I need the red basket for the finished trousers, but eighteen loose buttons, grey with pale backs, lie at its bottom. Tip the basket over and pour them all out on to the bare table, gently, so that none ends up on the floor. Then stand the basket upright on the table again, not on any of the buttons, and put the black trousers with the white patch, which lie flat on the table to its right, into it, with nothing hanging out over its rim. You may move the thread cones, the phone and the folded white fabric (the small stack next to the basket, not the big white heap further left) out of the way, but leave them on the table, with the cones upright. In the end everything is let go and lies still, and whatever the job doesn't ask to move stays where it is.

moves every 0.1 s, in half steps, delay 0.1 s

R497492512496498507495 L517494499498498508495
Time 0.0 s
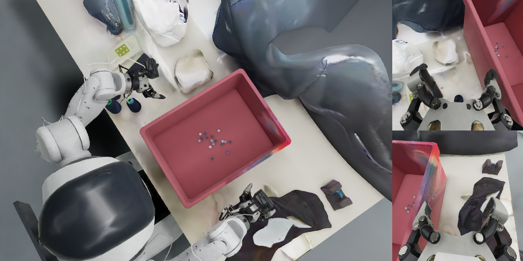C581 R562802235564554554564501423121e465800158 L464801347578559522527501404120e364789278

R497486524492498516495 L534488497494496515495
R500472542492498521488 L560474494494496518488
R500468551489496526490 L571472494491494523490
R500472539492496516494e580482529 L557476494494496515494e536492603
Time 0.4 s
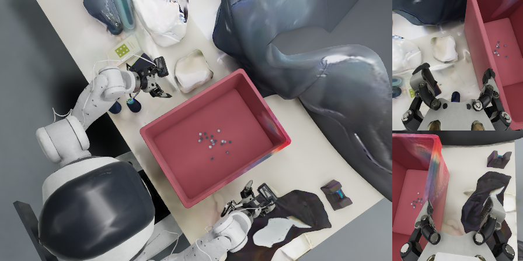C581 R560801238557565551564505423114e473800163 L469801346570568522531499405113e369791286

R504478537491498515491e612456476 L559482495496496514491e535478609
R499496537481498524492 L559502495492494525491
R506490525486496512495 L551494496495498516494
R512496514482496510492 L552496498496496519490e530422630
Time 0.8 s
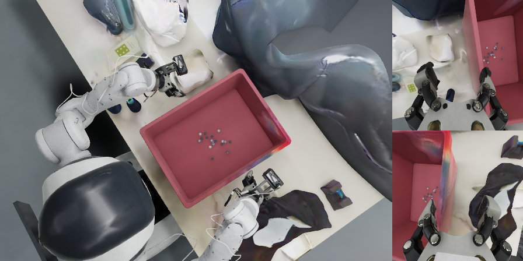C581 R559798248542578546564511424101e500788161 L482798345557579520536498407099e381786311

R496506535481498524492e607394496 L561506495489492526491e547384656
R512498519484500511495 L542500508499496521495
R513496524485500510491 L544502508498496520491
R498508534481502521492e564412541 L557510494491494523491e585412569
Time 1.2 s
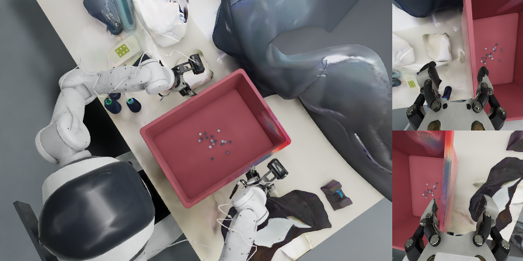C581 R558799253530587538564511424092e517772160 L492800343544588517540497409089e390771333

R504502528483500513495e550424537 L547500507499494518494
R511496525484502504489 L541498510500494516490
R501504529484506507489 L539504500494494515491
R500502531485504505493 L538500502496496514495
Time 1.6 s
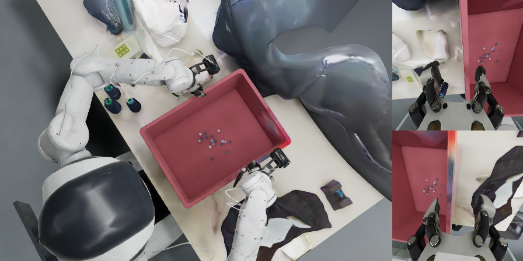C581 R558801259521594526561508422080e526759168 L501801342531594514545498411077e404758341

R503500523488504504500 L530500501497496512500e549458511
R501500517491504504500 L525500501498498508500
R501500514492502502494 L520500502499498506495
R500502512493502500494 L515502498497498505495
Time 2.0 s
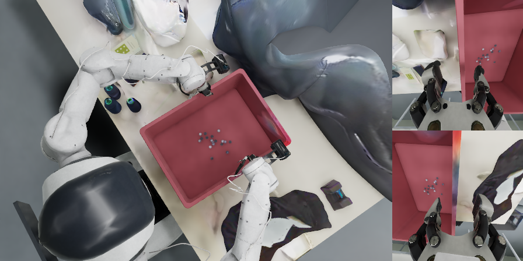C581 R557802263518597518559504419075e529752176 L506802342524596512547499412073e414751343

R501500510 L514500499498498503500
R501500510495502501500e507468516 L513500498500498504500e520470505
R499502509495502501500e508462519 L513500498499498506500e522466506
R507498509494502499500 L512498507
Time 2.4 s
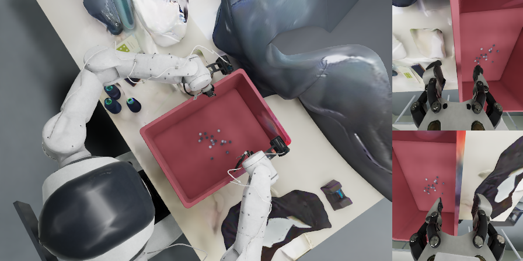C581 R556803265516598514558502419071e529748180 L509803341521597510548499412070e418748343

R503498507 L510498503499498502500
R500498504 L505500499
Re502486501 Le505486503
Re503486499 Le502486504
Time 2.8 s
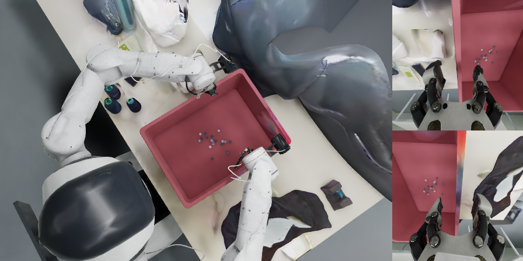C581 R557803267517598512558500418071e530745182 L510803342519598510549499413070e420746343

R505498499 L499498506
R504498498 L498498503
hold
hold
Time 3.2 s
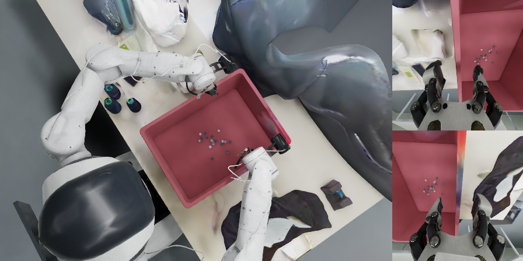C581 R557802266517598512558500418071e530743182 L510802342518598510549500413070e421745343

hold
hold
hold
hold
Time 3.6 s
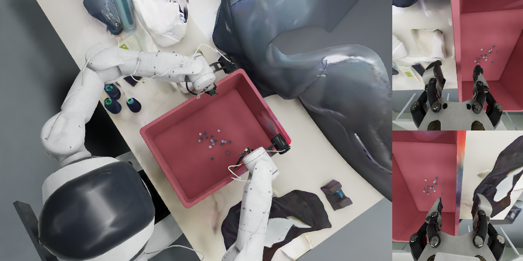C581 R557802266517598512558500418071e530744182 L510803342518598510549500413070e421745343

hold
R502516501500502500494 L502516501500500500494
R502532501500502500494 L502532501500498500494
R500554500499504502487 L501554498501498503487
R500562500499504502489e496514507 L502562497501498503490e508506495
R498546499499504502494e499502506 L499546497499498502494e505496499
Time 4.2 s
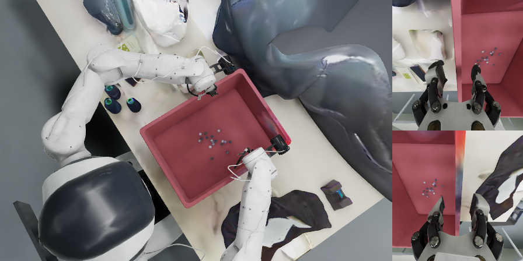C581 R558809267518598512556500417059e529746183 L511809342519598511550500413058e421746343

R502534497497502501489 L498534503501498503488
R505530503500502500490 L502532504500496500489
R500536500500502500493 L501534498499498502494
R498532499 L498530496
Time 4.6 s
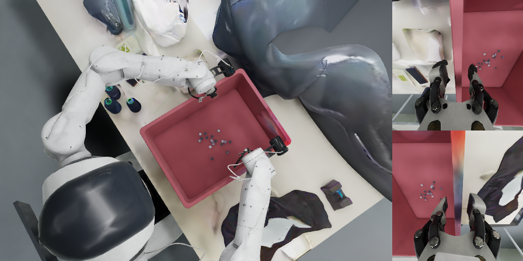C581 R559816267518598511554500416047e529748184 L511817343518598511552500414045e422747342

R497522501 L501522498
R499518502499502502495e500498507 L499520497500498500494e504494500
R499516502499502502495e500494507 L500518496500498500494e504492500
R503512499 L500512504
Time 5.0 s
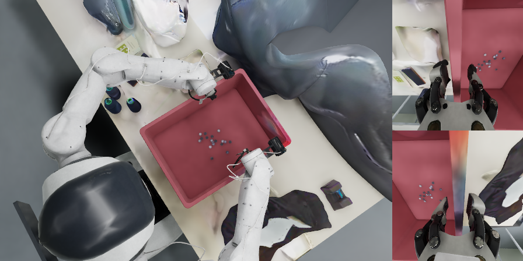C581 R558821267517598511553500416043e528749184 L511821342518598511552500415042e422748342

R503510499 L501510503
R500512500 L501514498
R497514501 L500514496
R497510501500500500460 L499510497499500502460
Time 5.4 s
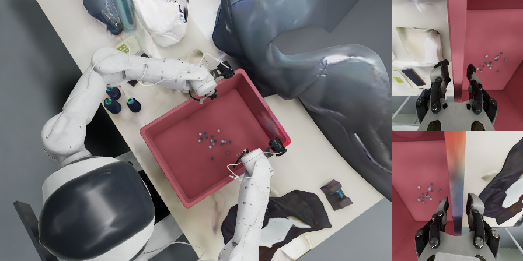C581 R559823267518598511553500415042e528749185 L511823343518598512553500415040e423748342

R499506502500500500460 L499504497500500500460
R498504499500500500473 L500502496500500500474
R505502496500502500490 L498502503500500500489
R505502496500502500490 L500502504500500500489
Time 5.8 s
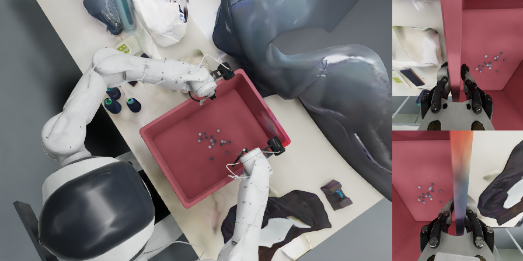C581 R558823267517598511554500416011e528750185 L511824342518598511553500415011e423748341

R505502496498502499490 L498502503500500500489
R505502496
R505502496
R504502498
R504502498
R504502498
R504502498
R504502498
R505502496
R503502495
R502502497
R504502498
R505502496
R503502495
R507484481501502498490 L507484488503502499490
R512468465502504497490 L515468474504502498490
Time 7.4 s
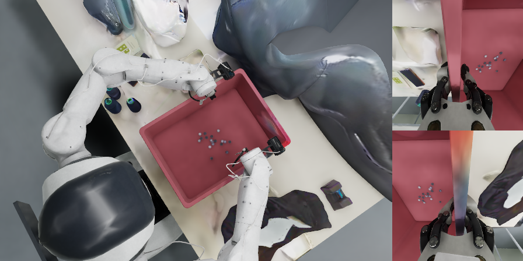C581 R558823267517598511553500415011e528749184 L512823342518598511553500415011e423748341

R522440443505506491490 L531440456505504491490
R529420431507508488490 L541422447507506488490
R532416423509508485490 L546418439509508485490
R532420423509508482490 L547420437510508483490
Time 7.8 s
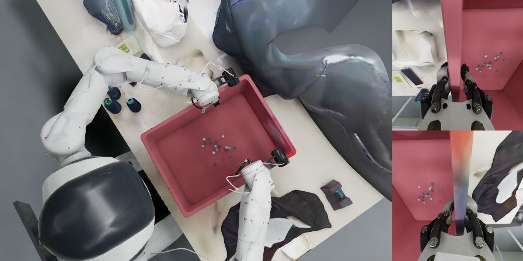C581 R560813256523596513550500413011e530745170 L517813332523596514550500413011e426745341

R531424421511508478490 L548424435510508480490
R534422420512510477490 L552424436511510478490
R535422421513510475490 L556426438512510477490
R538422425513510475490 L561424441513510475490
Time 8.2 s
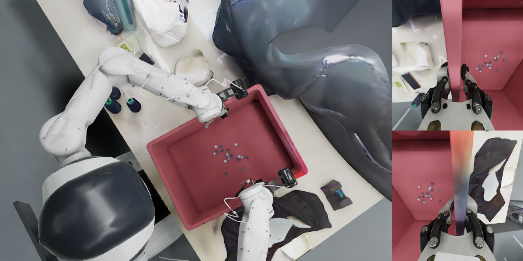C581 R565798240536591518545500411011e528740152 L527798318537591518544500410011e432742339

R533436441511508478490 L552438456510508480490
R526452457508508484490 L541452471508506484490
R515474479503504490490e488518481 L522474487505502491490
R509488493 L510488499
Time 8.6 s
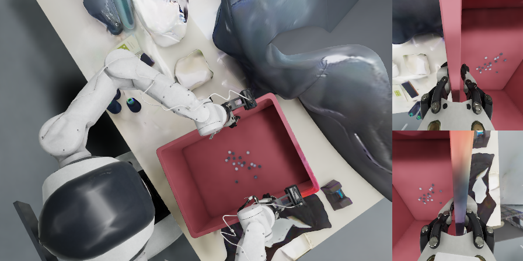C581 R570788229548585521541500409011e523740140 L535788310549585521539500408011e437740337

R505494499 L502494504
R504494500 L502494504
R504492500 L504494505
R505492499 L504494505
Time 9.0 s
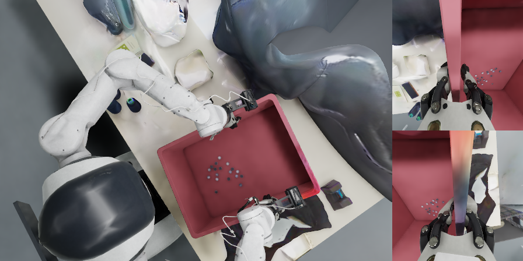C581 R571788229549585521540500408011e522741139 L536788309549584521539500408011e438739336

R507492500 L504494505
R507492500 L504494505
R507492500 L504494505
R505492499 L504494505
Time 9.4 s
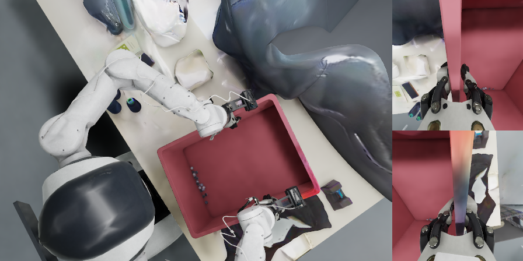C581 R571788229549585521540500408011e522741139 L536788309549584521539500408011e438739336

R505492499 L504494505
R507492500 L504494505
R507492500 L504494505
R511470490504502489490 L511472497503500490490
R514448480509504482490 L519450488506502482490
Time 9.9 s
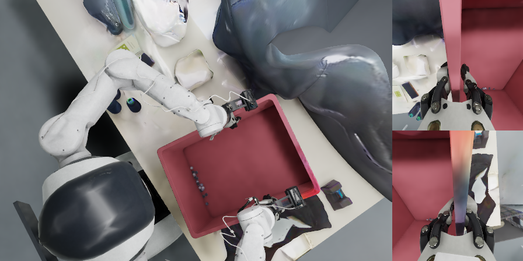C581 R571787229549584521540500408011e522742138 L536787309550584522539501408011e438741336

R523430474513504470490 L526430480510502471490
R525426473516504465490 L528426480513500466490
R528430480515502463490 L527434481512500465490
R530436488514500464490 L523440488512500465490
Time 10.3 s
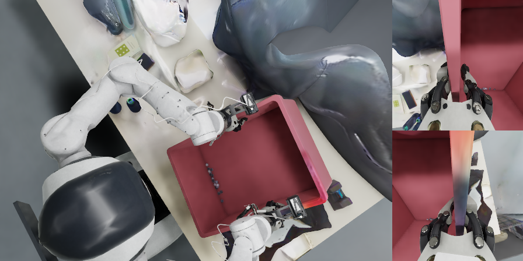C581 R574776225563573527539500408011e518746133 L540776306564572528538502408011e438748333

R532446493515498463490 L522448494513498463490
R534452494515498463490 L522454494513498463490
R533464496514498464490 L521468496513498463490
R532470501514498464490 L521474501513498463490e479568464
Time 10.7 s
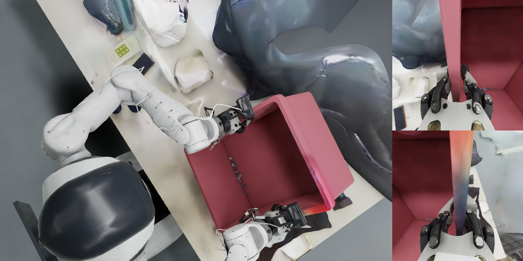C581 R581765225580548536541500409011e512748127 L546765305581547536540501408011e436760328

R531482502516498465490 L520484502514496464490e476574455
R531492502516498465490e476538493 L520492502513496466490
R531504502516498465490e475550499 L520504502513496466490
R530510504518498466490 L519510504513496466490e466574433
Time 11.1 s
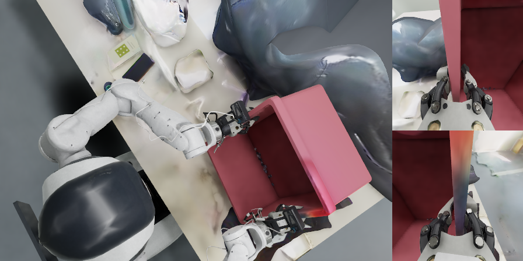C581 R587762226588521542543500410011e507753124 L550762305589520541542501409011e431773320

R531516502518498466490 L517516503513496466490e465576418
R532518505518498466490 L516522505513494466490
R530520504517498468490 L515524506514494469490
R530520504517498468490 L516522508514494469490e489538421
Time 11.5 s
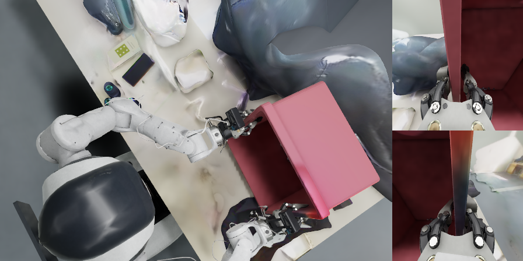C581 R592765227589497545545500411011e504763126 L553764306590496544544501410011e425785309

R527518505515498471490e485560537 L515520506512494472490e497532419
R523516504513498475490e487554541 L509520508510494476490
R513514498512500479490 L504516505508496479490
R506510494513502482490 L499512502508496479490
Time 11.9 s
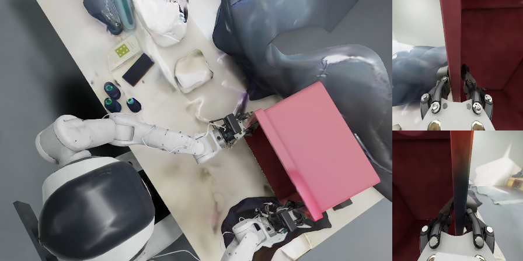C581 R597770229584473546548499412011e501775134 L556770306585472544546501411011e424791294

R497512493510502483490 L491514499506498482490e500508461
R491516492508500486490 L487518499505498487490e495508465
R487514490507500488490 L484516500504496489490
R487510490506502490490 L485510498504496489490
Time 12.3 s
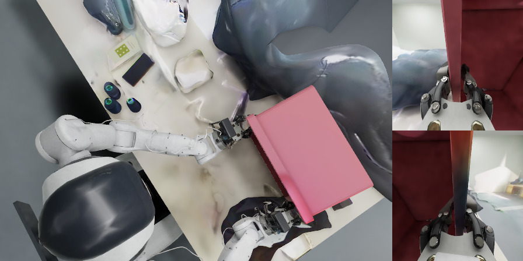C581 R596775228581462544548500412011e499780138 L554775304582461542546501411011e424792288

R488502493505502491490 L486504501503498490490
R489498491507500492490 L487498499502498492490
R489494491506500494490 L485494498502498492490
R489494491504502493490 L485494498501498494490
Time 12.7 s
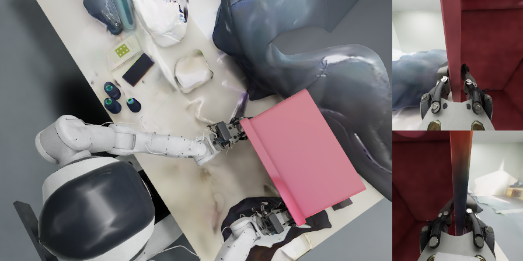C581 R594777226579457543548500412011e497782139 L552777303580456541547501412011e423793286

R487492490504502493490 L487492499501498494490
R487492490506502494490 L485490498502498492490
R487492490506502494490 L485490498502498492490
R489492491504500493490 L485492498502498492490
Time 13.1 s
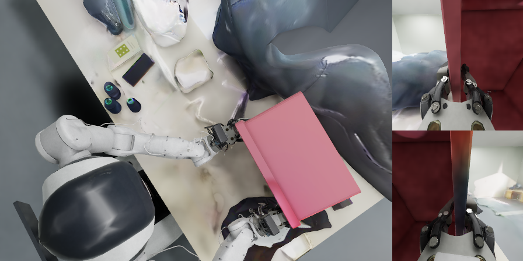C581 R590778225577453542548500412011e495783138 L549778302578453541547501412011e421793285

R487492490504500493490 L486492496502498492490
R488492488506502494490 L486492496502498492490
R488492488506502494490 L487492499500498493490
R489494491503500495490 L487492499500498493490
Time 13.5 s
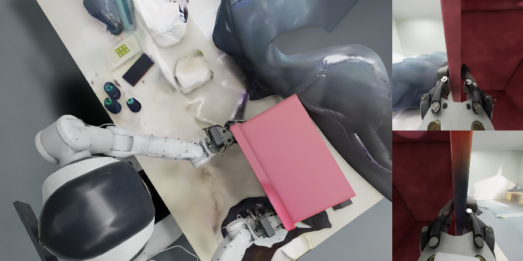C581 R587778223576449541548500412011e494783138 L546779300577449539547501411011e420794284

R489494491503500495490 L485492498501498494490
R488494488506502494490 L485492498502498492490
R488494488506502494490 L485492498502498492490e498502485
R490494489506502494490 L487494499501498494490
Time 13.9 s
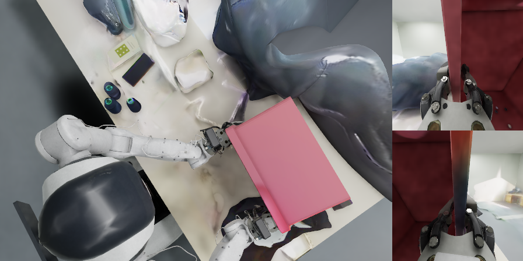C581 R585779222574446540548500412011e492784137 L543779299575446538546501411011e419794283

R492494490503500495490 L488494500500496493490
R493494491503500495490 L490494501500498493490
R493492491505502496490 L491492499
R491494492505502496490 L490492501500498496490
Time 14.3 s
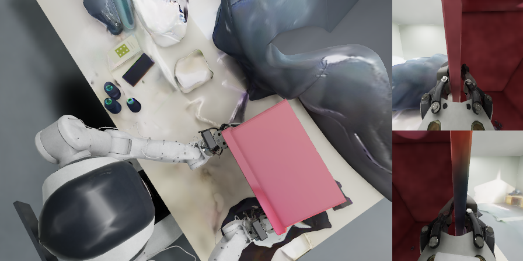C581 R582779220572444540548500412011e491784137 L541780297573444538546501411011e418795281

R492494493 L490492501501498494490
R498492496 L493492503
R502492497 L498492503
R502492497 L500490504
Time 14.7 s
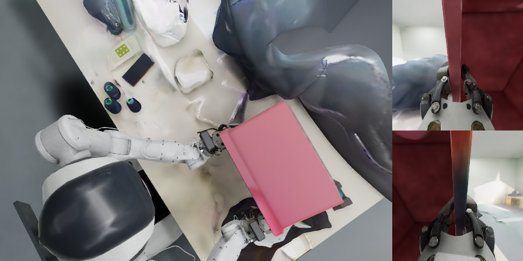C581 R581780220572443539548500412011e491785137 L539780297572442537546501411011e417795281

R502492497 L500490504
R502492497 L500490504
R501492498 L499490506
R501492498 L499492506
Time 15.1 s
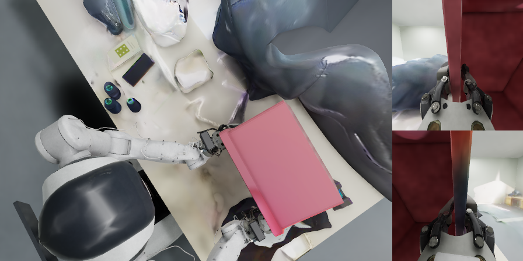C581 R581780220572443539548500412011e491785137 L539780296572442537546501411011e418795280

R501494498 L500492504
R501496498 L500494504
R501496498 L500496504
R501496498 L500498504
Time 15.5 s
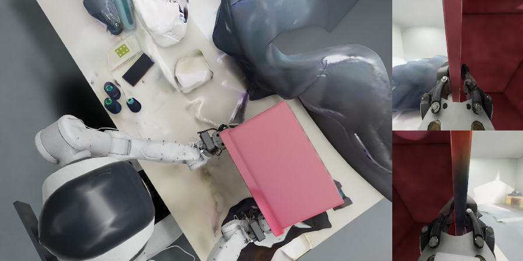C581 R581779220572442539548500412011e491784137 L539779297572441538547500412011e418795281

L500498504
L500498504
L500498504
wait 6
R510474503 L509476508499498502490
R516450508499500502490 L516452512497498505490
R534426518493500512490 L532430521492500514490
R547418526486502524490 L547424530488502523490
R528428512485504526490 L534438520485504526490
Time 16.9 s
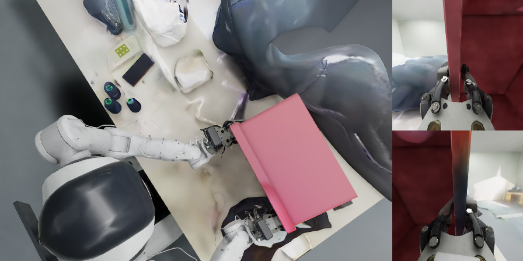C581 R585773222576449540547501412011e493782135 L544772299576449541548500412011e418795283

R505444496485506526490 L516454508485506526490e494498522
R496460488481508528490 L511472502483508529490e493500512
R493462489479508527490 L511478502481508528490
R493456489480506525490e513448470 L511476502482508526490
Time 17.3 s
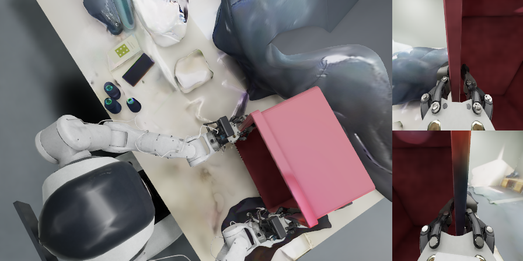C581 R589764223588477542543499410011e498769126 L551765302588476542543498410011e419794289

R493452489480508525490e515452479 L512474503482508526490
R493454489481510524490 L513476501483508525490
R494454490481508524490 L513480501483508525490
R494458490480508525490 L512482500482508526490
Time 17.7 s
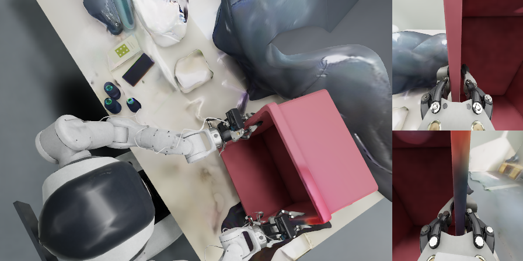C581 R587758220592503538538494408011e502759122 L554763301593503538538494408011e423791293

R496458491481510524490 L512484500482508526490
R497462493483510525490e535488528 L511484502484508527490
R497466493485510526490e537496536 L511486502485510529490
R496474495486510527490 L509490505487510530490
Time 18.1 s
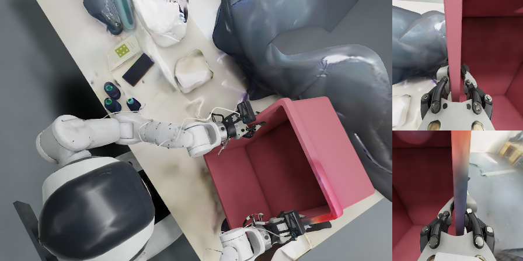C581 R586754219591527531535489407011e508752124 L556764301592526531534489407011e431787296

R497482498485510529490 L506498506487508530490
R497494501487508530490 L502506508489506531490e544466508
R496502502487508530490 L499510509490506532490
R493518503488508532490 L496522511489506533490
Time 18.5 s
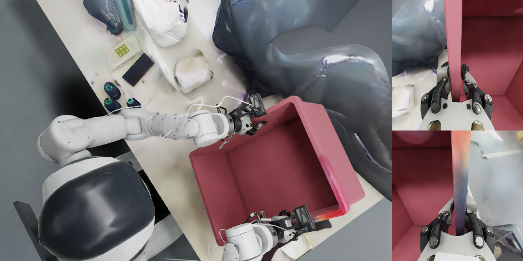C581 R583754218582553520532487406011e517748133 L556766301583552519531486406011e441779299

R494526506489508531490 L490528513491506534490
R493534508489506531490 L485536514491504534490
R495544513488504532490 L480542518492502537490
R492552525490500532490 L471548529494498534490e493408629
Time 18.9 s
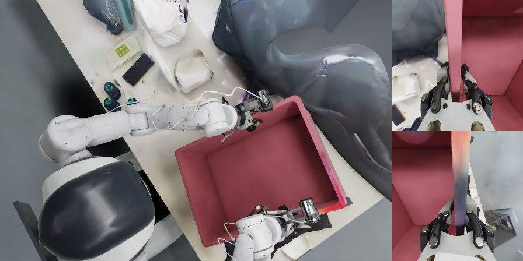C581 R580760220569571513531487406011e522735137 L554772303570571512531486406011e446773302

R486558538492498530490 L462546545501496533490e489418596
R489550531493498524490 L470540535501498526490
R487548530496496519490 L466538533501498522490
R484554535496496519490 L459542534499496521490
